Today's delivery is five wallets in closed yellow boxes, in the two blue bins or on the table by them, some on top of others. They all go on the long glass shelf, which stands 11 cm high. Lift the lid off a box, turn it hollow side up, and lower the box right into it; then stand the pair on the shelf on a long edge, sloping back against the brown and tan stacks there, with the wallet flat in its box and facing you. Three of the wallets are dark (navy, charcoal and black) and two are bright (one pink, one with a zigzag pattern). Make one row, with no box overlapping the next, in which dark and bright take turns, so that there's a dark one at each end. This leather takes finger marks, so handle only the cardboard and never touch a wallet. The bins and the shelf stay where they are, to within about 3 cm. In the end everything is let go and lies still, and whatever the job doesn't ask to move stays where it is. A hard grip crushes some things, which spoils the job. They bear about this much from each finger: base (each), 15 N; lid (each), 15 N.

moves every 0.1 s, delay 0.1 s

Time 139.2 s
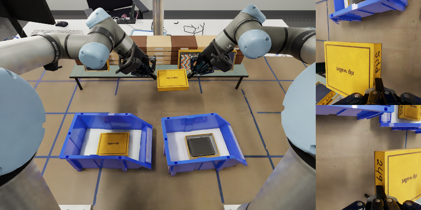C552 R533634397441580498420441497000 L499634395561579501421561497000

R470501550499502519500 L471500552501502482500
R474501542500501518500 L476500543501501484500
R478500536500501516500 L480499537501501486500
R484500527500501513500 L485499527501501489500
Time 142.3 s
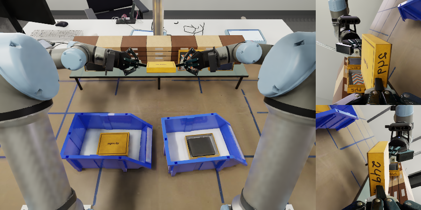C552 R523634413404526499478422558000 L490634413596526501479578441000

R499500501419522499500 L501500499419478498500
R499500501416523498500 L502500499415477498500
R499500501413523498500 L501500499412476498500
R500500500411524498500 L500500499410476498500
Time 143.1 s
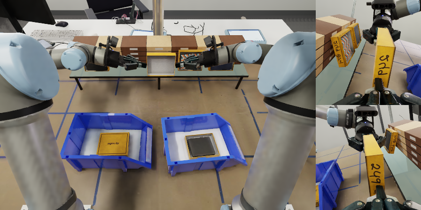C552 R523634413403526499510542590000 L490634413597526501512458410000

R500502499418522498500 L501502499418478499500
R500503499424520498500 L501503498424480499500
R500510495434518498500 L501510494434482499500
R499517492444515499500 L501517491444485499500
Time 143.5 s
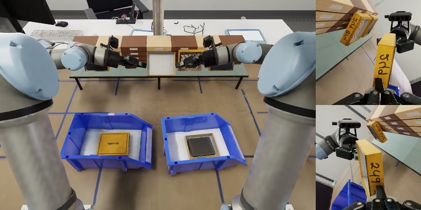C552 R523634413403526499523588542000 L490634413597526501524412458000

R500528487456512497500 L501527486456488502500
R500536483466510495500 L501536483465490504500
R501545479476507490500 L500544479475493509500
R501552476483504486500 L500551475483495513500
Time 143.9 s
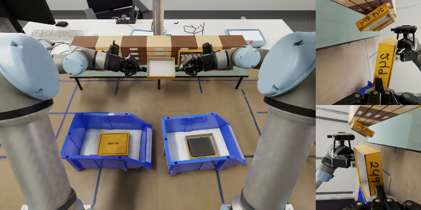C552 R523641410404528499528596507000 L490641409596528501528404494000

R501557473488502481500 L499557472488498518500
R501560471491501478500 L499560470491499521500
R501561470493500476500 L499562470492500523500
R501561470494499475500 L500561469493501524500
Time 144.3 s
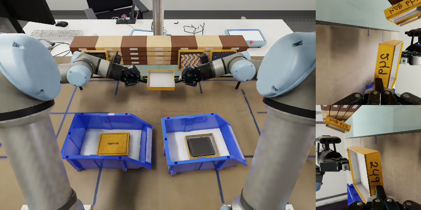C552 R523655404410543496543590496000 L490655403590543499543410504000

R501558472495499477500 L500558471493501523500
R501555473495498479500 L500555472494501521500
R501548477496499483500 L500548476495501516500
R500543479497499487500 L500543478497501512500
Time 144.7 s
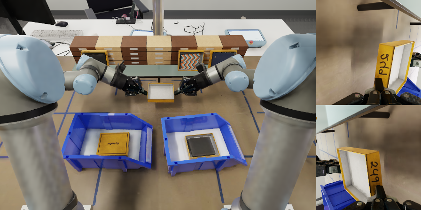C552 R523669397419559493559581493000 L490669396581559495559420509000

R500533484498499492500 L501532483498501508500
R500524488499499495500 L501524487499501505500
R500515492 L501515492
R499509495 L501509495
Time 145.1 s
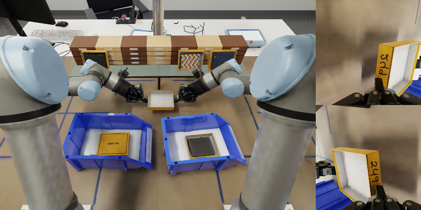C552 R524676394423564492564576492000 L490676393577564494564424509000

R499505497 L501505497
R499503498 L501502497
R499502499 L501501498
R499502499 L501501498
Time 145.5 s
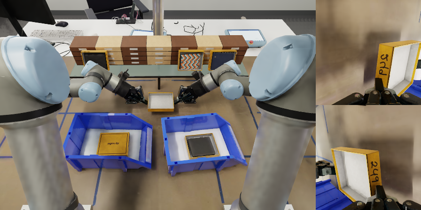C552 R524677393424564492565576492000 L490678392576564493565424509000

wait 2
R499503499 L501502498
R499506499 L501505498
R499511499 L501510498499500499500
R499517499499500501500 L501516498
R499521499498500501500 L501520498498500499500
R499524499 L501523499
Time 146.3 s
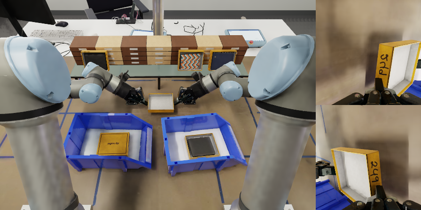C552 R524680393424564491565576492000 L490680392576564493565424510000

R499523499 L501522499
R499521500498500500500 L501520499498500500500
R500515500 L500514500
R501510500 L499509500
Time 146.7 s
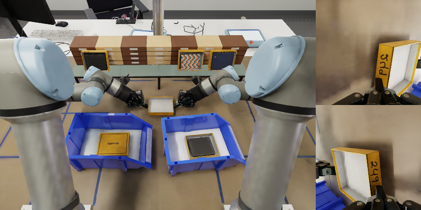C552 R524686393424564490564576491000 L490686392576564492565424511000

R504506500 L496505500
R507504500 L493503499
R507496500 L493495499
R507489501 L493488499
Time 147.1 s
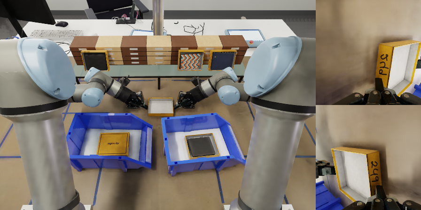C552 R524687392424564490564576490000 L489687392576564491565425512000

R505473501504497499500 L495472499504502501500
R504458501507494498500 L497458499507505502500
R503442501513489497500 L498442498513509504500
R503431501518484496500 L498431497517513506500
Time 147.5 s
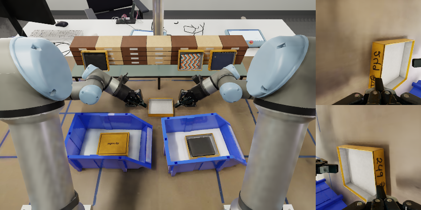C552 R525680392424565490565576494000 L488680392576565492566425508000

R508423494524477494500 L504423491523519509500
R513419488529472493500 L509418484528524511500
R523423475533466491500 L519422470532529513500
R531427463536461490500 L527426458535534515500
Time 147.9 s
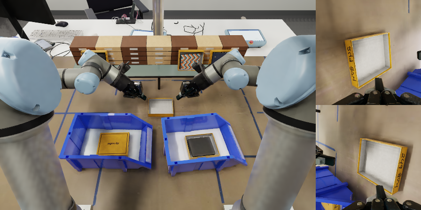C552 R527662391430570489567571522000 L489662389569572493570431482000

R542441449538457489500 L538440443536538517500
R551455437539453488500 L546453431536541518500
R558471427539451488500 L554469421535543519500
R563483420538449487500 L560482415533545519500
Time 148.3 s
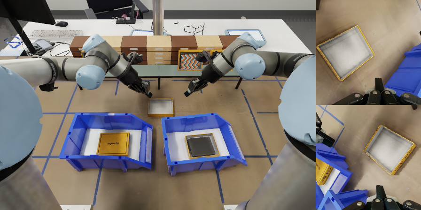C552 R537648378441580490557550565000 L499648375557582496566452442000

R566492417535449487500 L563490411530545519500
R567497415532450487500 L565495409528545519500
R565504418528453488500 L562503413524542518500
R562510421525456489500 L559509417521539517500
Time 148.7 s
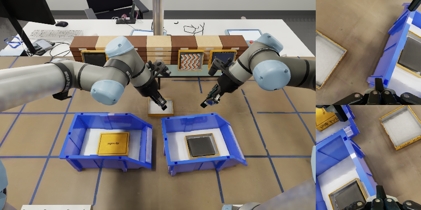C552 R553646358454589493526521594000 L514646354542591499544479412000

R554523431520462490500 L551522427517533515500
R547534439516468492500 L545533436513528513500
R536546455512476493500 L533545452509521510500
R526554467508483495500 L524554465506515507500
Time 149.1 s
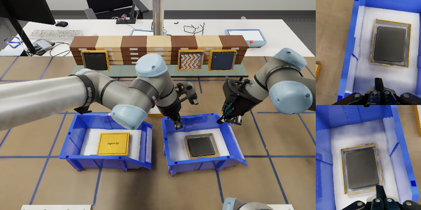C552 R565652342463593495497504600000 L527652337531595502520496402000

R517556479505489497500 L514557478504510504500
R510556488503494498500 L508557487502506502500
R506546494501497499500 L503547493501503501500
R503537497 L501537496
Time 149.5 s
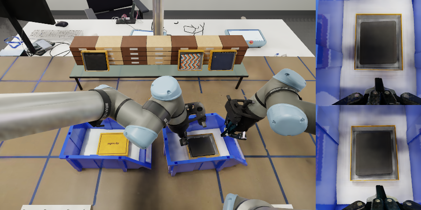C552 R569665337466594496489500599000 L530665332528596503512500401000

R502524498 L500524498
R501515499 L499515499
R501508499 L499508499
R501504500 L499504499
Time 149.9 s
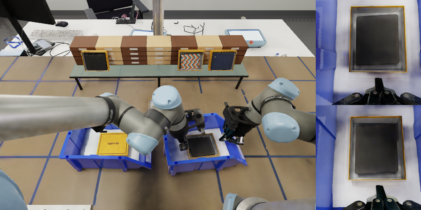C552 R569671337466594496488500599000 L531670332528596503512500401000

R501502500 L499502499
L499501499
hold
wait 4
R500503500 L500502501
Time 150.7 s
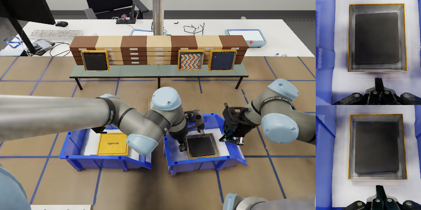C552 R569671337466594495488501599000 L530671332527596503512500401000

R500505499 L500505501
R500509499 L499509500
R500512499 L499513500
R500514500 L499515500
R499512500 L499513500
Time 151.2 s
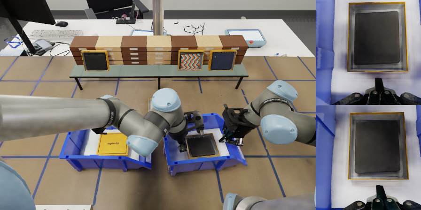C552 R569673337466594495488501599000 L530673332528596503512500401000

R499513500 L500514500
R499513500 L500514500
R499513500 L500514500
R498511500 L502512501
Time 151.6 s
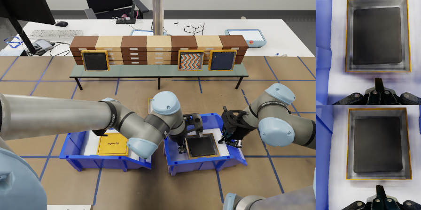C552 R569677337466594496488500599000 L530676331528596503512500401000

R496509499 L504509501
R494506499 L506506501
R492503499 L508504501
R492502499 L508502501
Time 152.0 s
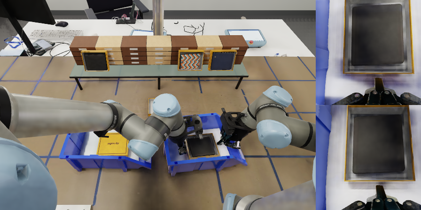C552 R569679337466594495488501599000 L531678332527596503511500401000

R494501499 L506501501
R495500500 L504500501
R497500500 L503500501
R498500500 L502500501
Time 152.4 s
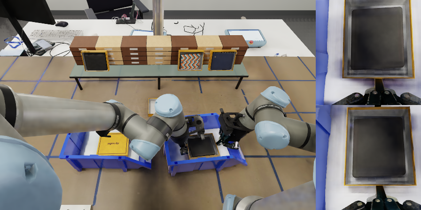C552 R567679336466594495488501599000 L532679332527596503511500401000

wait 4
R499494499 L500493500
R499488499 L500487500
R499472499 L500472500
R499458500 L500457500
R499442500 L500441500
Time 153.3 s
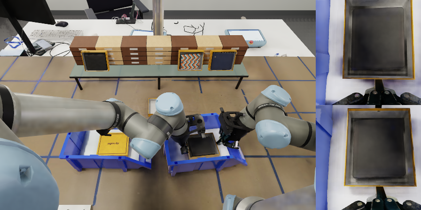C552 R567675336466594495488501599000 L532675332527596503512499401000

R499431500 L500430500
R495425506 L496424505
R490423511 L491422511500501500500
R479432524499502501500 L480430524499502500500
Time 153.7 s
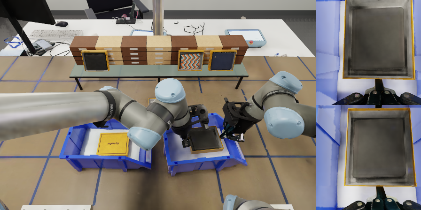C552 R567659337466594495488501599000 L532659332527596503512499401000

R469441534498502501500 L471438536498503499500
R457458549497503502500 L458454552497503499500
R447473560495504502500 L449469564496504499500
R438486571494504503500 L440480576495504499500
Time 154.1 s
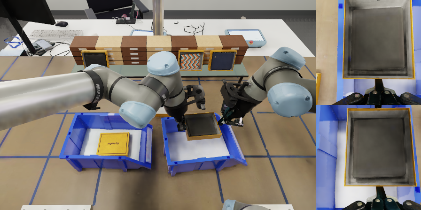C552 R559646346466594494490503599000 L524646342527596500510498400000

R432494578494504503500 L434488584494504499500
R429498583494504503500 L431494588493504499500
R427501584494505503500 L429497589493504499500
R431509580494504503500 L433505585494504499500
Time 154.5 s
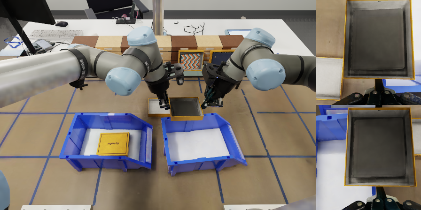C552 R544645365463592491494508600000 L509643363527596494506493400000

R435516575494504503500 L437513580494504499500
R444530564495503503500 L446528567495504499500
R453542554496503502500 L455540557496503499500
R466554539497502502500 L468553540497502499500
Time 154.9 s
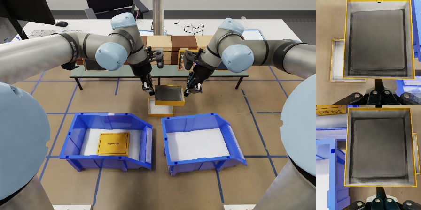C552 R529650382461591487497512599000 L495647381527596489503488401000

R477563526 L478562527
R486564516 L487564516
R492563509 L493563508
R495552504 L497553503
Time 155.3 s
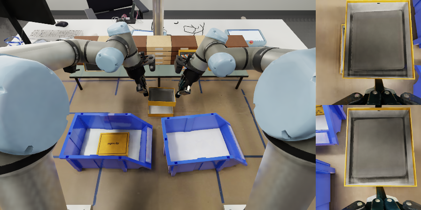C552 R524664389460591487498514599000 L490662388527595488502486401000

R497541501 L499542501
R498527500 L500527500
R498516500 L500516499
R499508500 L500509499
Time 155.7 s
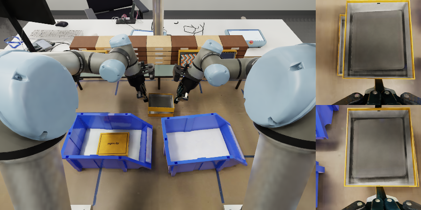C552 R524674389460591486498514599000 L489671388527595487502486401000

R499504500 L500504499
R499501499 L500502499
R499500499
R499500499
